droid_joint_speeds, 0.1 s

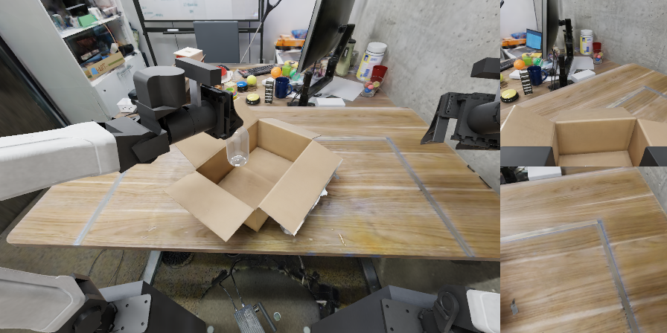R joints -1 72 72 -42 -1 0, 329 -422 226, 72 -15 -68, -21 -98 -2, 74. L joints -48 82 62 9 2 0, 374 72 257, 77 -61 -19, -62 -79 1, 20. Camera -45 25 542, 68 2 -73, 2 -100 -1

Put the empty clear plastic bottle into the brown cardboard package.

[0.00, 0.00, 0.00, 0.00, 0.00, 0.00, 0.00, -0.14, 0.49, 0.09, 0.46, -0.14, -0.03, 0.83]
